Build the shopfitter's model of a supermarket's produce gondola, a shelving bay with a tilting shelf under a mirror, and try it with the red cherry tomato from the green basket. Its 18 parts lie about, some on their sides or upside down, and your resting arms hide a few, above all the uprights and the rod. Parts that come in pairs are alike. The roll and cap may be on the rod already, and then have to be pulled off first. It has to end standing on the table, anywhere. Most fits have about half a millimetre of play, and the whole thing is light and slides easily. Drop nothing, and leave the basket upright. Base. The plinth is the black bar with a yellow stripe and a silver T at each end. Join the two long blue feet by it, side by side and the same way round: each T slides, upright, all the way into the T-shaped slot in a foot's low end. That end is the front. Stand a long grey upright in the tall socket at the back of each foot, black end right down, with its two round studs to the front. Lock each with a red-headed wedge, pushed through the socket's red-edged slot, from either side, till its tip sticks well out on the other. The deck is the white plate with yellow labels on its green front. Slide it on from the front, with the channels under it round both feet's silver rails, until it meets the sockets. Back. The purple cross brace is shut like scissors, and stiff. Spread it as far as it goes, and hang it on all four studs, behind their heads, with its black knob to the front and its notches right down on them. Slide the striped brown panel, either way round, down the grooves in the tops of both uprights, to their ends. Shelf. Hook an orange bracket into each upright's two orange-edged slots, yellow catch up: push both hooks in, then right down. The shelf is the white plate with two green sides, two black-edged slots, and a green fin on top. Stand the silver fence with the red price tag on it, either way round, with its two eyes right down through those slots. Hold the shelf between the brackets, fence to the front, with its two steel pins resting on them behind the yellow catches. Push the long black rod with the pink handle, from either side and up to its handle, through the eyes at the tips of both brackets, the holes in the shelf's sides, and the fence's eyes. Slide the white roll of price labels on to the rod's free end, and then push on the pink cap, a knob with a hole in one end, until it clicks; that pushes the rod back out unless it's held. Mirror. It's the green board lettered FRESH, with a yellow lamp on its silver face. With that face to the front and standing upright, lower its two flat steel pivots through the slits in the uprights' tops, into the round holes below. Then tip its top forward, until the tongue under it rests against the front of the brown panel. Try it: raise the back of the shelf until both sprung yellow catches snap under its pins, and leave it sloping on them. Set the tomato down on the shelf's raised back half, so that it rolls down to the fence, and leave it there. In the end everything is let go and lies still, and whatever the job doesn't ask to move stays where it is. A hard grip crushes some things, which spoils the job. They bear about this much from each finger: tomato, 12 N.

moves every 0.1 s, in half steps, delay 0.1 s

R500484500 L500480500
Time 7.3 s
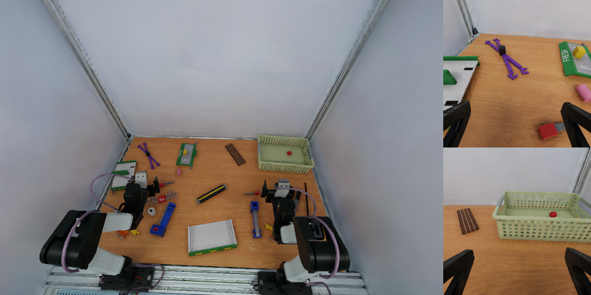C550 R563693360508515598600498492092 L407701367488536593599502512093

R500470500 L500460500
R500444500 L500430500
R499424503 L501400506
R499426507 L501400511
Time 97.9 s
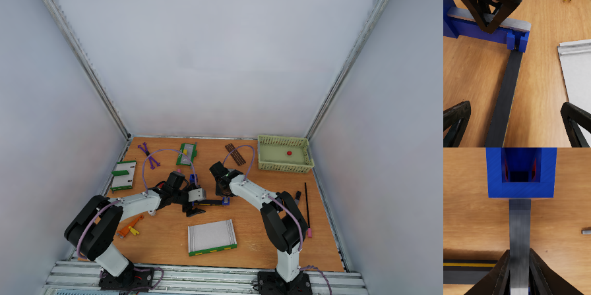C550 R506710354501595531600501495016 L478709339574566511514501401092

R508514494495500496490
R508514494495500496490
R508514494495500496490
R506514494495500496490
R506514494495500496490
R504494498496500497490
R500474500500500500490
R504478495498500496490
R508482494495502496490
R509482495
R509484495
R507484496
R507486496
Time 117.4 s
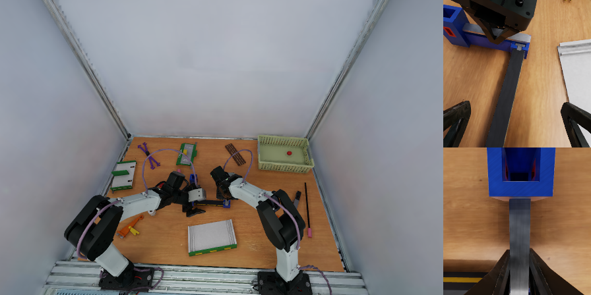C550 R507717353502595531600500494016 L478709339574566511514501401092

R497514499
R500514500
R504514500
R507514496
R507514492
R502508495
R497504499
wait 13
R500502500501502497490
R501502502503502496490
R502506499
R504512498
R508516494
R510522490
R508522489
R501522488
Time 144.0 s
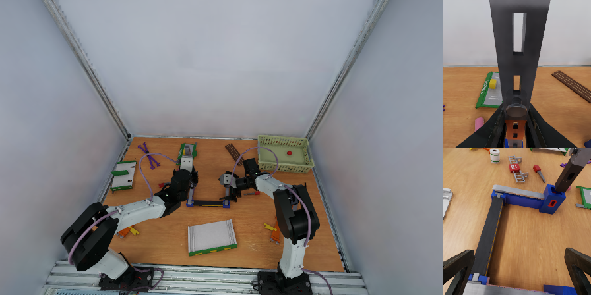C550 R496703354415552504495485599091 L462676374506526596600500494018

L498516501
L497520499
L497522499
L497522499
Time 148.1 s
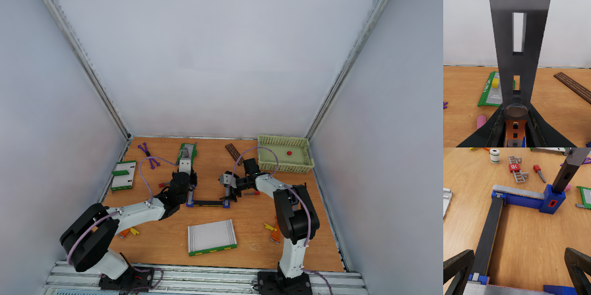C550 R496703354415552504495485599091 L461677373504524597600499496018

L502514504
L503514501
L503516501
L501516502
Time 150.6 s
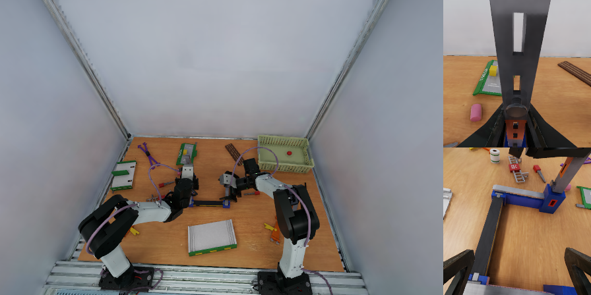C550 R496703354415552504495485599091 L461691373503526597600500496018

L502506499
L502506499
L502504499
L502502499
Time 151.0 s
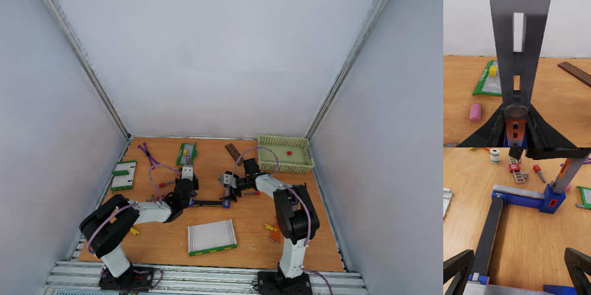C550 R496703354415552504495485599091 L461691373504525597600499496018

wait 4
L502502499500500500522
L502502499500500500522
L500500500500500500520
hold
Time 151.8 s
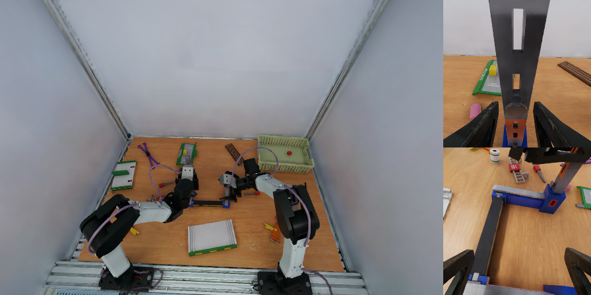C550 R496703354415552504495485599091 L461691373504525597600500496038

hold
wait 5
R503490505494508497500 L501494488
R506482508486514494500 L499492478
R522464520472532486460 L498488462
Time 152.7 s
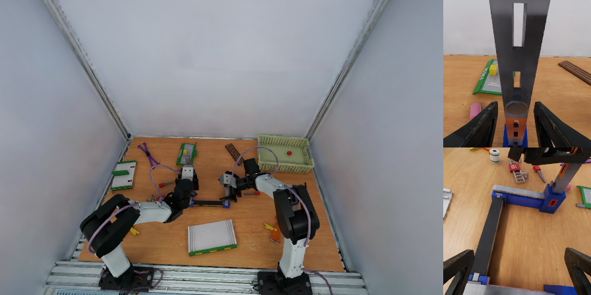C550 R496704354415552504496487599091 L461692373503526597600500496038

R537446530463546477460 L498476454
R573444547462562471468 L496468454
R604450555462574468493 L493472458
R640476554461584466495 L493490470497494499500
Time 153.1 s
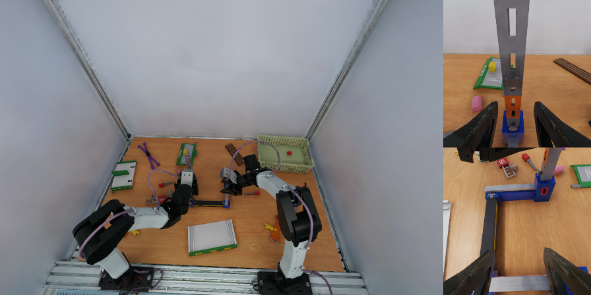C550 R502699358422562510518505598047 L462689366506525597600499494038

R659496551461590464500 L494504476492492502500
R665500541461592466500 L502514474484488495500
R666494534467592468500 L511520469478486489500
R667484524471592468500 L517514464474478477500
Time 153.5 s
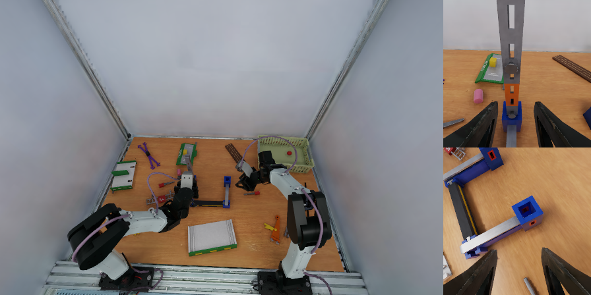C550 R525702363441577524558520579046 L463692361504531595600498496038

R671478518474594469500 L518504465474472469500
R673476505475594470500 L501496468474460464500
R674476495477596469500 L481494469473450462500
R675474483479596470500 L459486470477440465500
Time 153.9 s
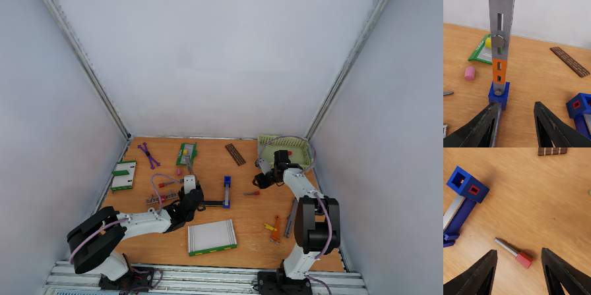C550 R549702364464588531588521543046 L467693356500542591598482509038

R674472473481596469500 L446478468479434466500
R673484462482598471500 L434466461487432471500
R674498452481598474500 L426456456490430473500
R666520441482596475500 L418442453497432481500
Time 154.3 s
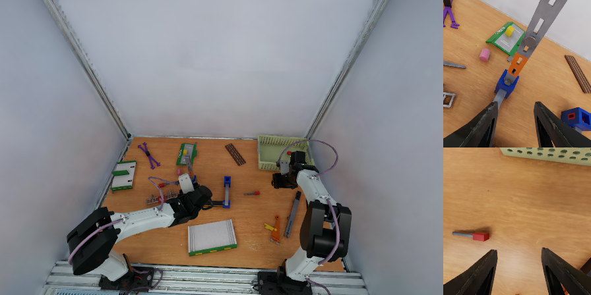C550 R569702360486594532599514504046 L464691354486551585588467534038

R657538429481592476500 L412432454500434487500
R618552437485572481500 L397444469485454506500
R587550458491554482500 L386460482468474521500
R555540484499532485500 L381480493449502536500
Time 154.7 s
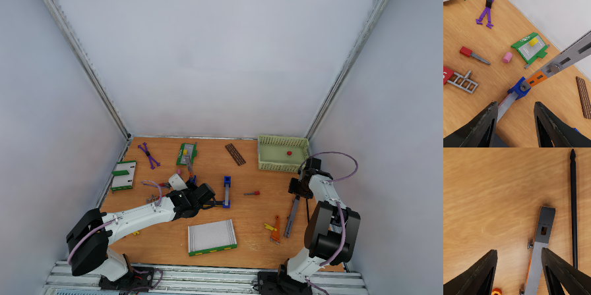C550 R591708350504597523591505460046 L455684349469557576573463557038

R538534498500518487500 L381494502433522540500
R530524500501510488500 L397500498425544538500
R524516498501508488500 L412500493422558533500
R520510496499506489500 L424496486427570525500
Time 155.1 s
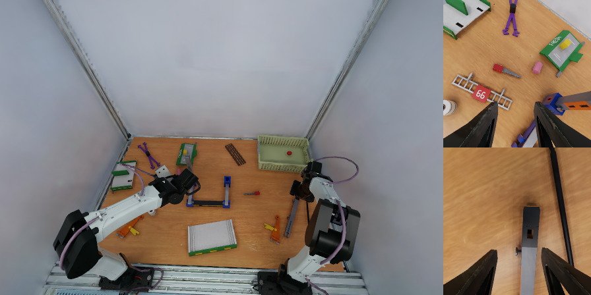C550 R592712350507597523589504455046 L439684352464571561579488560038

R520508494499506489500 L431492482431576519500
R520506494500504491500 L440486478439584512500
R520506494500504491500 L446482475446588509500
R518506495498504492500 L451474472456592503500
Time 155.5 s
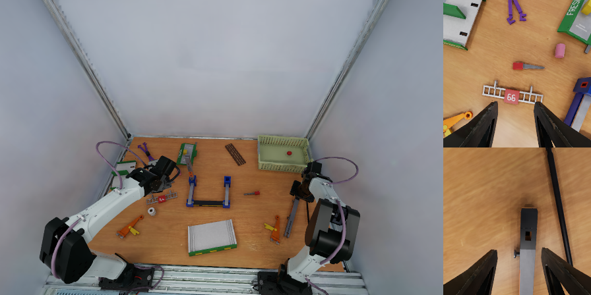C550 R593712350509597523589503454046 L427685351474585546593508536038

R512502498499502494500 L457468471465596498500
R509500500 L463460470477598494500
R504500500 L468456470484598491500
L478456459490592490500
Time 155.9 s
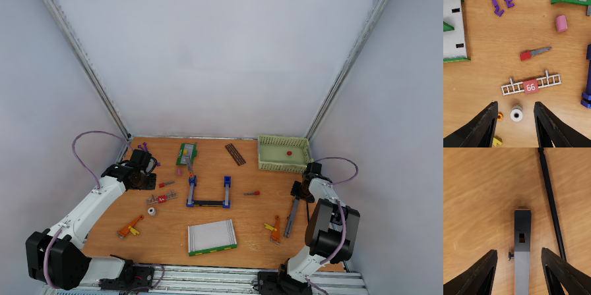C550 R595712350512597523588500453046 L416681349494592538599509494038

L487456450493586488500
L500464445492568489500
L509468445492552489500
L514476458493536490500
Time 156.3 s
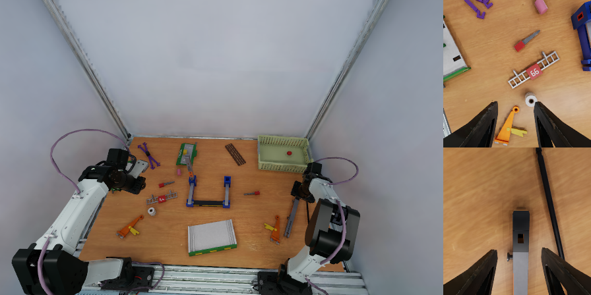C550 R595712350513597522588499453046 L412678345508593535594505466038

L513482470494522492500
L507484480497514495500
L506482486497508495500
L503482489498506496500
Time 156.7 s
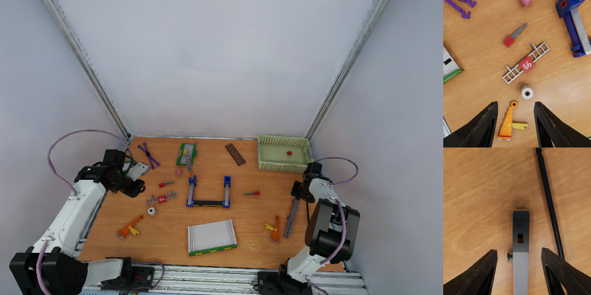C550 R595713350513597522588499453046 L413677342514594531590502456038

L503482489
L502484492
L502492492
L501496493
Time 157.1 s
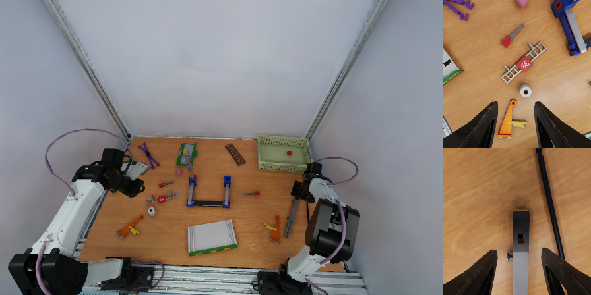C550 R595713350513597522588499453046 L414675341515594530589500454038

hold
hold
hold
hold
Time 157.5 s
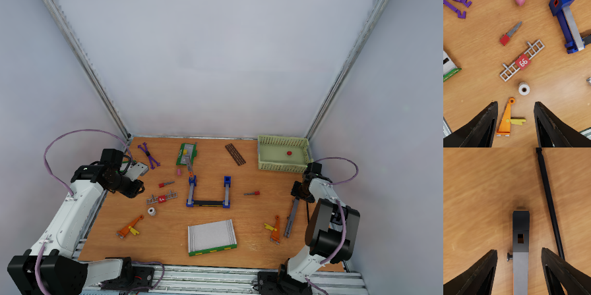C550 R595713349512597522588499453046 L414675340516594530589499454038

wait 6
R504514503
R506526506
R506534508
R506528508
R505522509
R506516511
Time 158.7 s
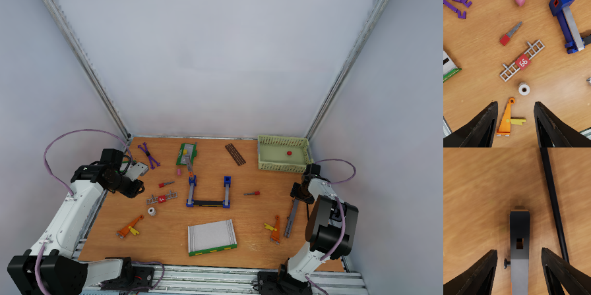C550 R595717349512597520588499453046 L414675340516594530589500454038

R507518512
R507522510
R506524508
R506522508
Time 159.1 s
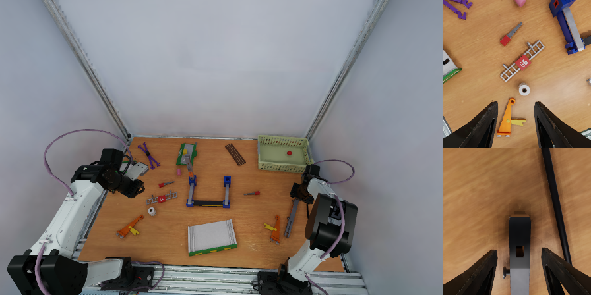C550 R596720350512597520588499452046 L414675340516594530589500454038

R505516509
R504510507
R502504508
R503502505
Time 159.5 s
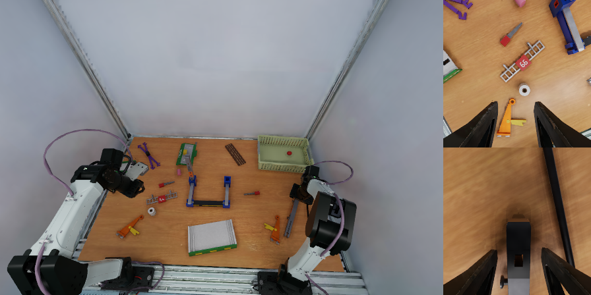C550 R597721351512597521588499452046 L414675340516594530589500454038

R502502504
R502502504
R500502504
R499502503
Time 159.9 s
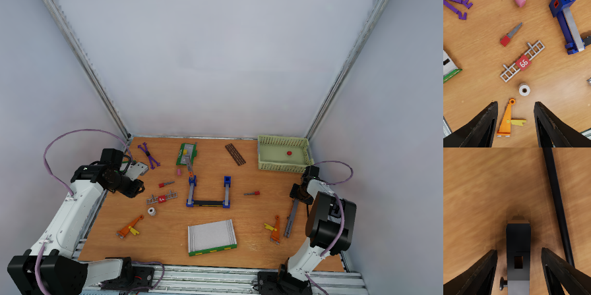C550 R597722351512597521588499452046 L414675340516594530589500454038

hold
hold
hold
hold
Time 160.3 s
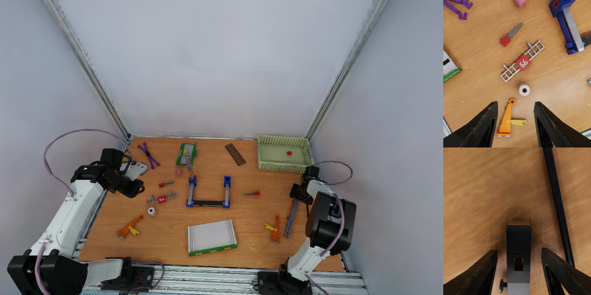C550 R597722351513597522588499453046 L414675340516594530589500454038

R500500500500500500460
R500500500500500500460
R498500501501500502469
R497500499500500500481
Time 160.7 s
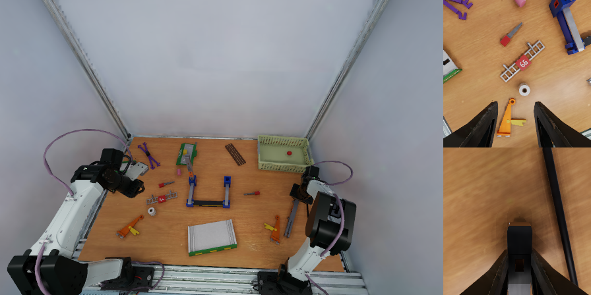C550 R597722351513597522588499453020 L414675340516594530589500454038

R499500498500500500480
R497500499500500500480
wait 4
R501486497 L516498505502510504500
R501474497 L532494510503522505500
R499454498 L571488519505548513506
R499436498 L604486524506570520506
R499422503 L630488519507586526500
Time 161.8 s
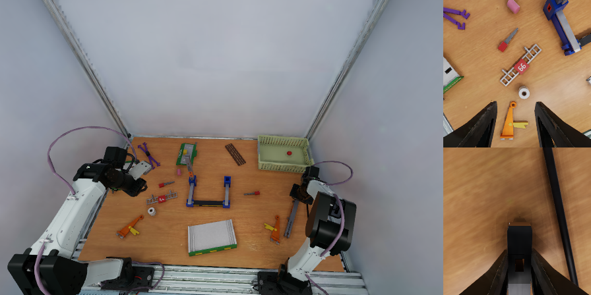C550 R596722349512597520588499453020 L421672343517593531580506440044

R505412513506502499490 L640492507506594528500
R485422524507494505490 L643494492509596529500
R461438525505486513490 L644494482510598531500
R409444524502472529490 L648498466513598532500
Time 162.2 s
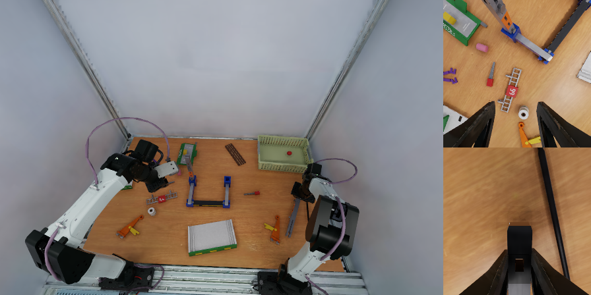C550 R595715350510597521588501453020 L446669345521593529542518411044

R364442525499460541490 L649498456513598534500
R323432522497450554490 L649502439515598533500
R307424513496446561490 L646502429517598532500
R300426498492446566490 L642506413519598531500
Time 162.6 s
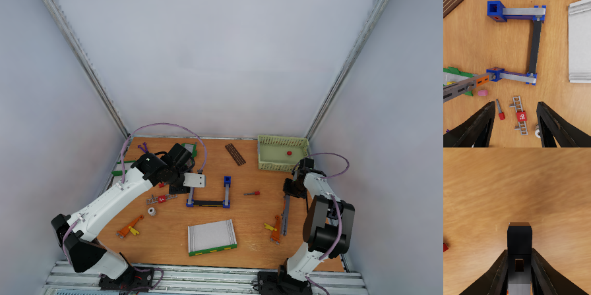C550 R574709353486597519594519472020 L472667337523593527491530405044

R297432489488448567490 L639506403521598530500
R292442480487450568490 L629510393521594530500
R292450475486452571490 L619514387521590527500
R293446466482454573490 L585532414517568523500
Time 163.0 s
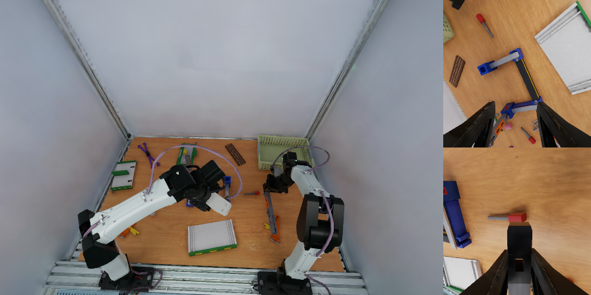C550 R549704352459591509590542492020 L493666324527593525450536421044

R296438462482456573490 L556544443513548520500
R300426453479460575490 L525546480508526514500
R302416445477462576490 L513544502506512511500
R319412438473466573490 L508538502502508508500
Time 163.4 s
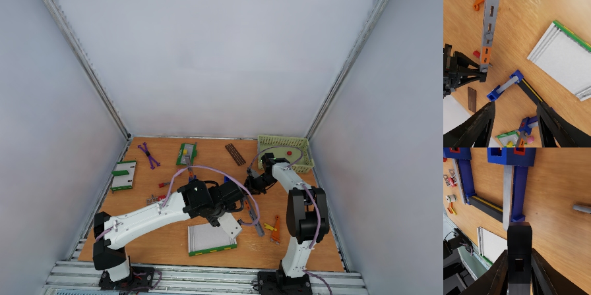C550 R516700345431571486571570508020 L503669314528593525430537439044

R334410437472468570490 L504534498500506509500
R373416450474478557490 L501532497500504509500
R405424462478484548490 L498530496498502510500
R444436480484494534490 L497530495498502508500
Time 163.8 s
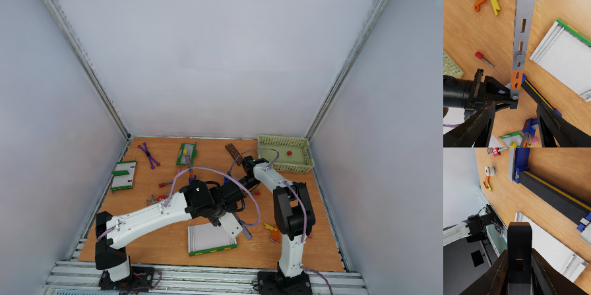C550 R497695337421553469553585509020 L504670315528593525429538441044

R467446493488498524490 L496530493498502508500
R479456500492500518490 L496526493498502508500
R482460501493500513490 L498516496
R485464501495498512490 L500506500
